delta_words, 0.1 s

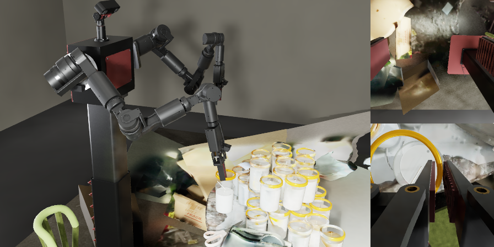R 152 786 1537, 20 98 -7, -34 0 -94, 9. L 179 707 2279, -3 100 -1, -30 -2 -95, 86. Camera 959, 0 34 94, 100 0 0

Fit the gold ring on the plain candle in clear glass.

R left 1 down 4 near 7 tipaway 0 close 9 L right 0 tipaway 0
